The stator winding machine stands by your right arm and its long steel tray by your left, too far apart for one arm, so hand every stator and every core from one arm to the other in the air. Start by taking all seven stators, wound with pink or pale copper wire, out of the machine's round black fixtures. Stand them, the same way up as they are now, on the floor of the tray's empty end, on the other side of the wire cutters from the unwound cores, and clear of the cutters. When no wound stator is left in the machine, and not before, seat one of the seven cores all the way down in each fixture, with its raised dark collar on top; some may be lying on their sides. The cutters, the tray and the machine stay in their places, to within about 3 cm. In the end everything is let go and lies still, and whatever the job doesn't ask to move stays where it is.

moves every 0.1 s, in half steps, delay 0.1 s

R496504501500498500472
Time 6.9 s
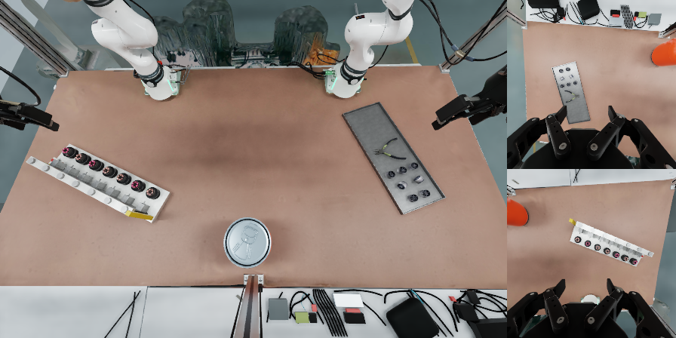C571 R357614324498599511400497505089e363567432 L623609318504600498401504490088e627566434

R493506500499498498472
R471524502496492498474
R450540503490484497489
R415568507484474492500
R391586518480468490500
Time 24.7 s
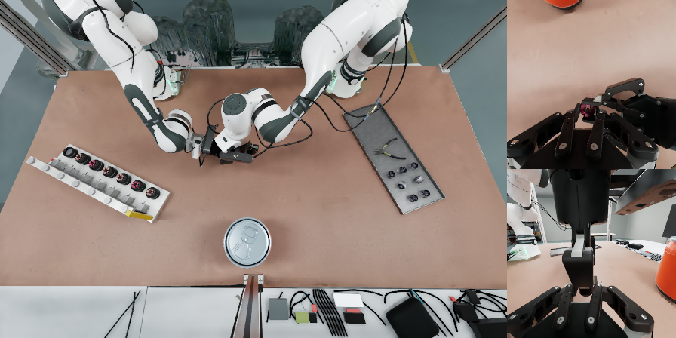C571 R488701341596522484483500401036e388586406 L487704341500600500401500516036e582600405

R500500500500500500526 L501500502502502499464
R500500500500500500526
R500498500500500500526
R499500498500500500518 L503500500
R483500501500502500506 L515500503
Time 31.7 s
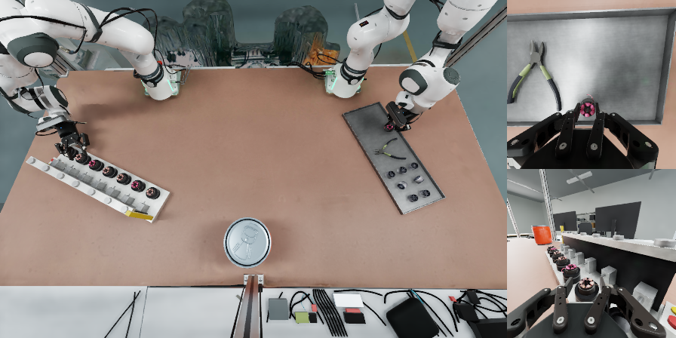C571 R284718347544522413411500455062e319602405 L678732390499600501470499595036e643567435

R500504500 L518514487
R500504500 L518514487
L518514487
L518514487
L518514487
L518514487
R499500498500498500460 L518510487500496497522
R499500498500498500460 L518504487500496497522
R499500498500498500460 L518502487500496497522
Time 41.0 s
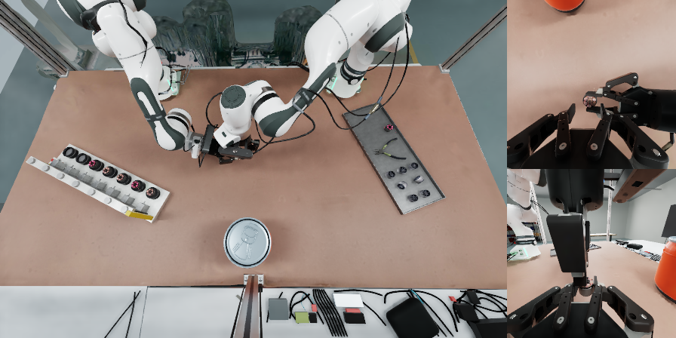C571 R488700342596522483483500402036e396585412 L487698343501600501402500517058e583598406

L492534489
L492530489
L492528489
L492524489
L493520488
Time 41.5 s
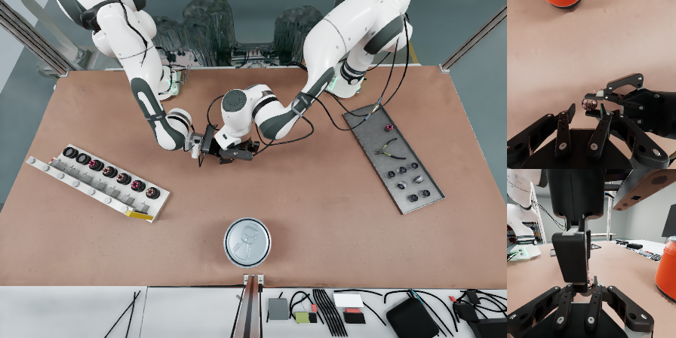C571 R488700342596522483483500402036e396585412 L487701343500600501402500518058e583599405

L494518489
L494516489
L493516490
L493516490
L493514490
L494510492
L492504493
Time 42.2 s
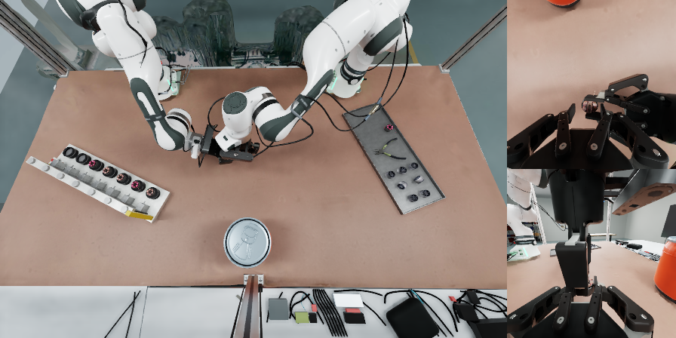C571 R488700341596522483482500402036e396585412 L487703342500600501401500517058e583600405

L492498496
L493494498
L495494496
L498496497
hold
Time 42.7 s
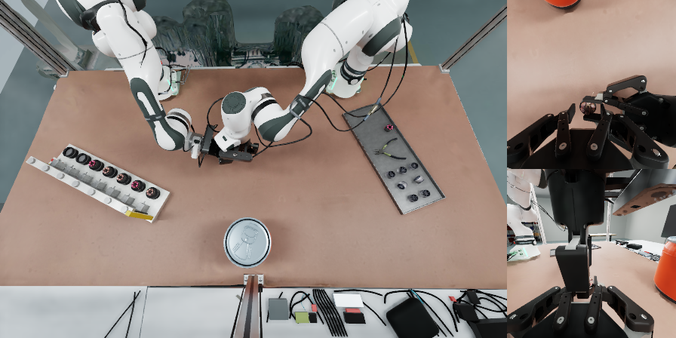C571 R488700341596522483482500402036e396585412 L486703342500600500401500517058e582600405

hold
hold
hold
hold
hold
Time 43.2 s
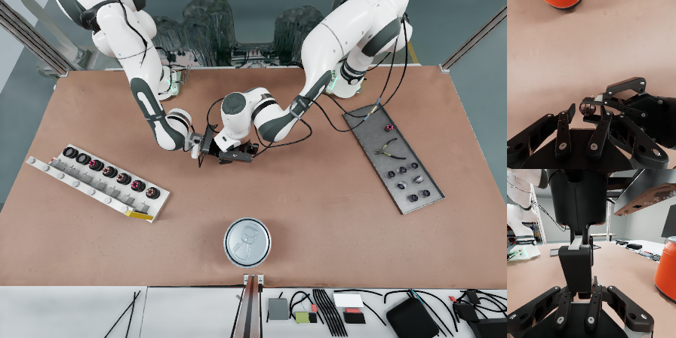C571 R488700341596522483482500402036e396585412 L486704342500600500401500516058e582600405

hold
hold
hold
hold
L501500502503502500460
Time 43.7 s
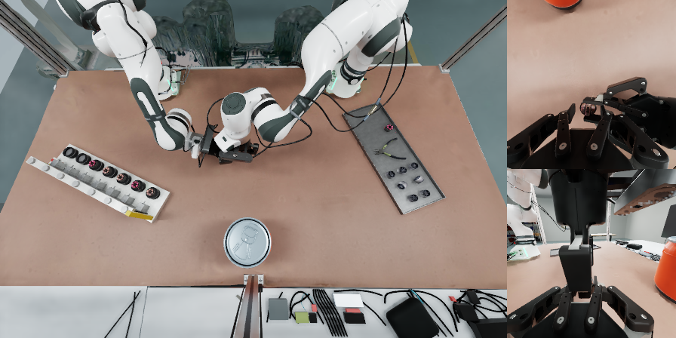C571 R488700341596522483482500402036e396585412 L487703342500600500401500516058e582600405

L500500500503502500460
L498500501501502502460
L498500501501502502460
L500502500501502502464
L500502500501502502464
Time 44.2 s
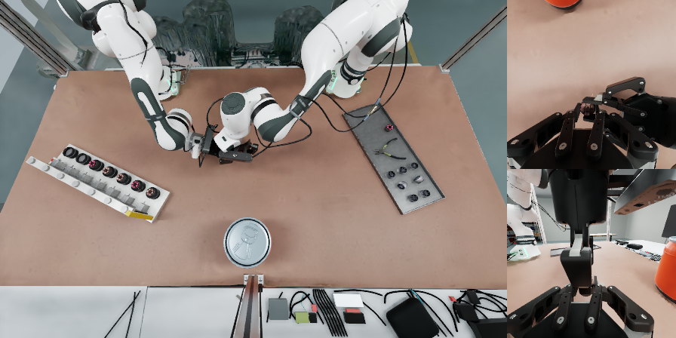C571 R488700342596522483483500402036e396586412 L487703342500600500401500516036e582601405

R500500500501498502526 L500502500501502502464
R500500500501498502526
R499500498500498500526
R497500500501498502518 L500500500
R483502501501500502506 L514498505
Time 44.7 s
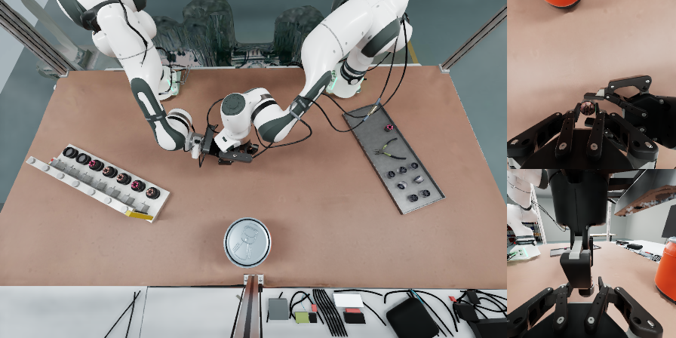C571 R488700341596522483483500402058e396586412 L487704342501600500402500517036e582601405

R467502503501502502500e501492512 L526498508501504502490
R427500503501508502500e488480517 L565502519501510502490
R393496508503512500500 L601502531500516500490
R354484510502518499500 L648500546500522500490
R328468512500522497500 L681496556499524498490
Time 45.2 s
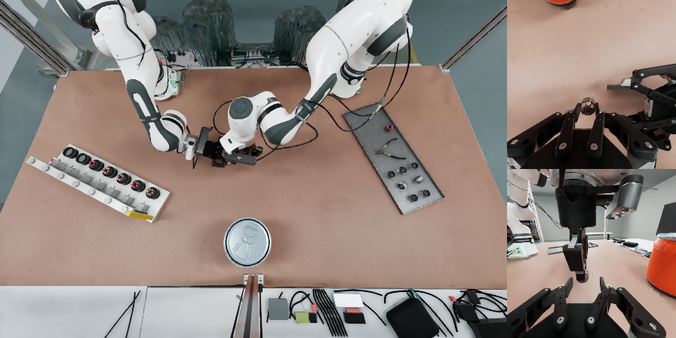C571 R481702339595523481480500402061e396585412 L491706341500600501402499522036e585599404

R311448513498524497500 L704494563499526498490
R304436516498524497500 L713496569499526498490
R305430518496524498500 L715496568499526498490
R309428520495524496500 L712498567497526500490
R315434520495524496500 L708500563497526500490
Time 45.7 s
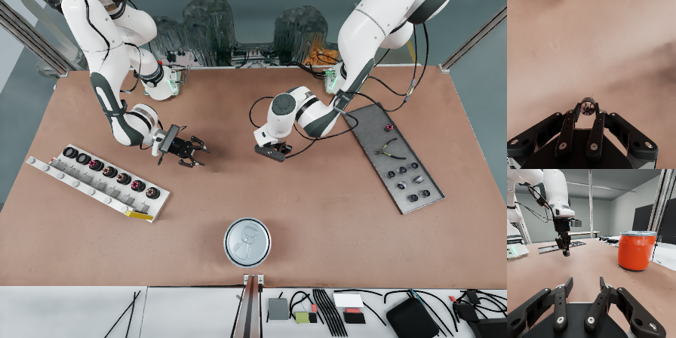C571 R444699336591525465464502407061e383577416 L526709347500600502409499542036e603581412

R317442524495524496500 L704500561497526500490
R320452524495524496500 L703500559497526500490
R320460524495524496500 L701498556496526501490
R323470524495524496500 L698498555496526501490
R324478523495524496500 L697496554494524499490
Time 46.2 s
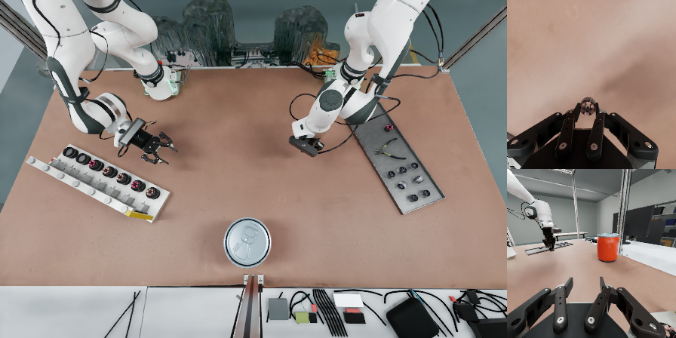C571 R408693335584525451449502414061e369571423 L562713354499600503420498560036e616570425

R326482522493524498500 L696496552494524499490
R327486521494522499500 L694496551493524500490
R329490520494522499500 L693496552493524500490
R328496518494522499500 L690498554492524499490
R328508515496522498500 L686498557492524499490
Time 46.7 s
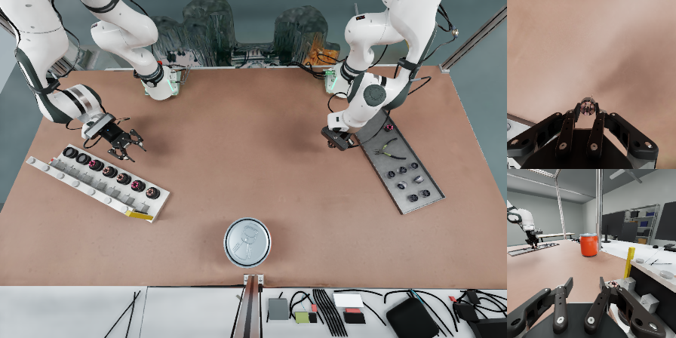C571 R373692337574524438435501424061e358571424 L597716361500600503434497575036e622565437

R327520514497522500500 L682498558493524500490
R324538513498520501500 L679498560496524501490
R324550513498520501500e455562408 L677498561496524501490
R324560516498518501500 L672500565494526499490
R325570518498518501500 L670502569493526498490
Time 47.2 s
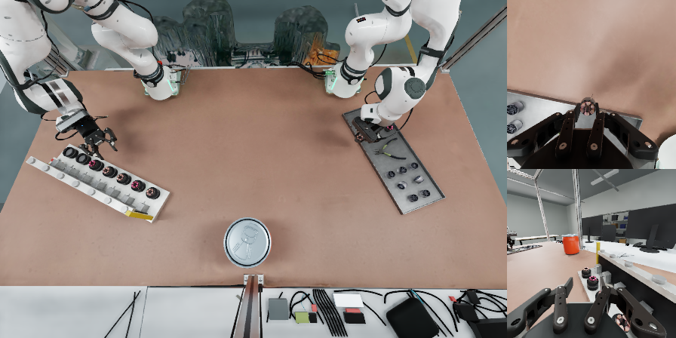C571 R338694339562522425423501436061e350576417 L632718369499600503449497586036e628564444

R334572516500516503500 L657502571493526498490
R341568513498518501500 L644500571494524499490
R368560505497516502500 L616500563494520499490
R390550498494514502500 L593500553494516499490
R429546486493512500500 L558510536494512499490
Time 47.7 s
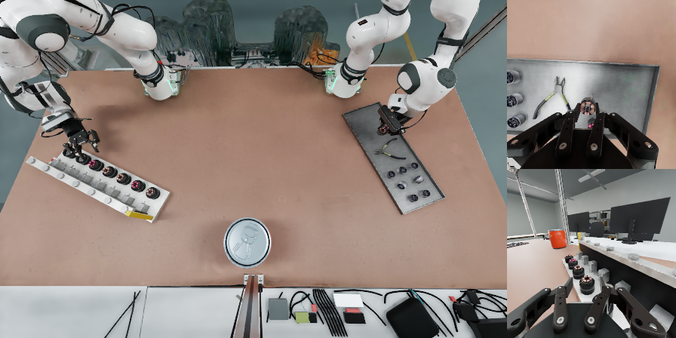C571 R308706343554525419417502445061e339590404 L662721380500600502464498593036e634564446

R456542478493510500500 L534522525496508498490
R481542472493508500500 L513532518
R495540471493506500500 L504542512
R499534473493504500500e500540470 L501542512
R499532476494506502500e503538470 L501538512
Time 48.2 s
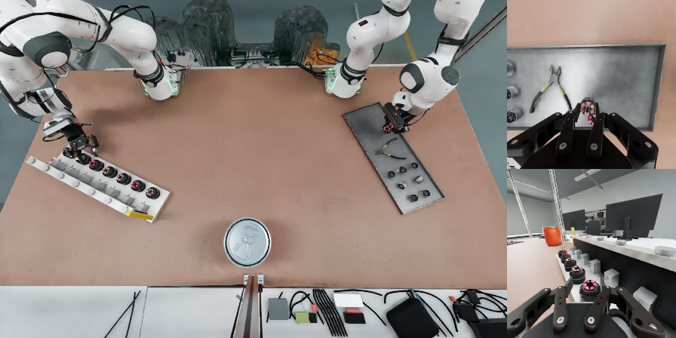C571 R303714341552524418415503447061e334598398 L669724383500600501469499595036e637565443

R495524481492506503500 L502528509
R496518485492506503500 L502520506
R496510488492504503500 L502514503
R493504490492506503500 L503512500
R491500492492506503500e515516483 L503512500
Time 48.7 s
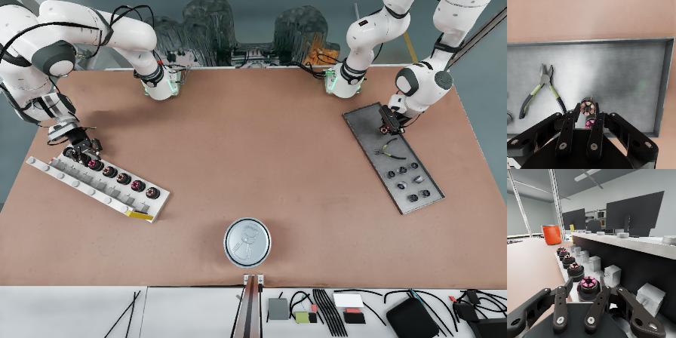C571 R304718339552524418416503447061e334603395 L668730384501600501470499595036e639566437

R491498492492506503500e518516481 L503514500
R494500495495506504500 L500512500
R494502495495506504500 L500510500
R496500498497504502500 L499506498
Re510508490 L498504501
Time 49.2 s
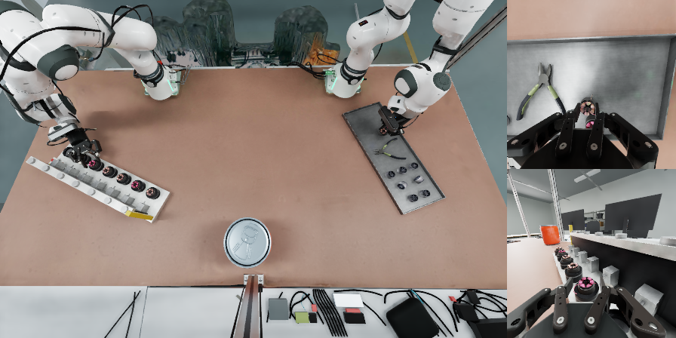C571 R303719337551523417415502448061e336605393 L669731384501600501470499595036e640567434

R498496504e508504494 L497504502
R500496503 L497504502
R502498503 L497504502
L497504502
L497504502
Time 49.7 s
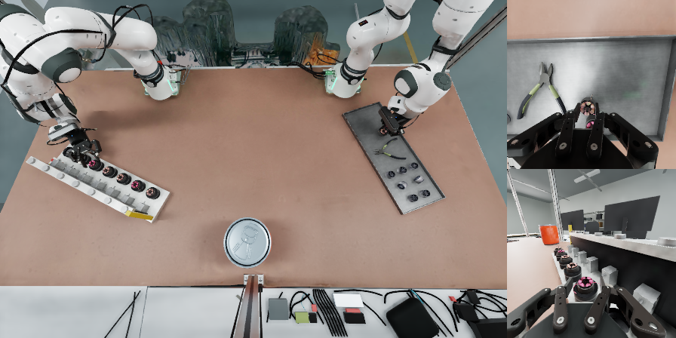C571 R303719338550523417414500449061e337606392 L669731384501600500469500595036e640567434

L496504505
L496504505
L496504505
R499498498500500500460 L496504505501500502522
R500498500500500500460 L498502507501500502522
R500496500500500500460 L498498507501500502522
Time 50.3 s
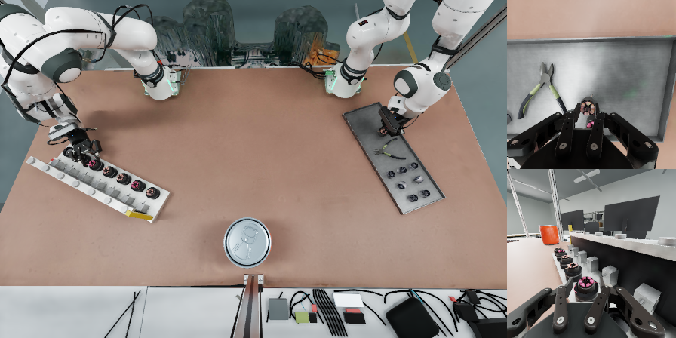C571 R303719338550523416414501449052e337606392 L669731383500600500468500595039e640567434

R502496499500500500460 L498496504500500500516
R502494499500500500465e516510488 L500478503
R500492500500500500465e522510486 L500462500
R500478500500500500465 L497444500
R502466499 L493426498500498500500
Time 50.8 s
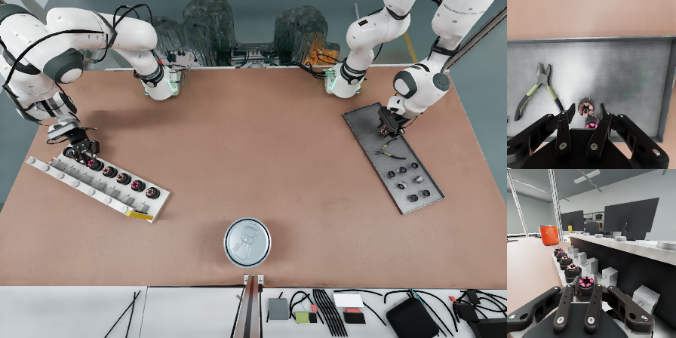C571 R303717338550522416414499449036e339606391 L669732384500600501469499595058e640567434

R504448499 L467420490499492498500
R509430498 L445420484497486500500
R538422497502498493490e548440524 L403428475496480498500
R568420496502494493490e559430531 L369438474498476497500
R615426496502486493490 L344446470499472498500
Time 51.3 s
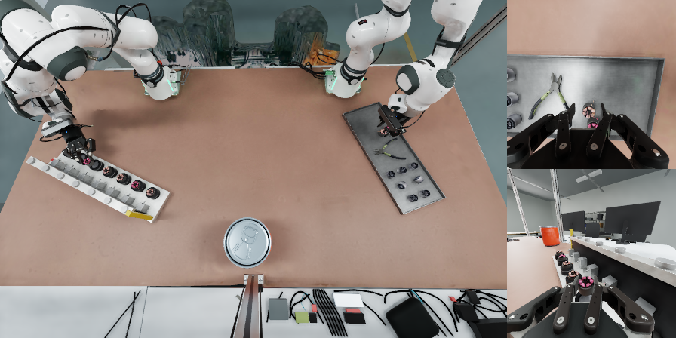C571 R304709337550523417415497448036e345602392 L660723380499600501464499593058e635564444

R652434498502480493490 L335448468499470498500
R680436499505476494490 L335450468499468498500
R688436500506474495490 L341450465499468498500
R691434503506474498490 L345448462499468498500
R689432504503474498490 L347446458498466497500
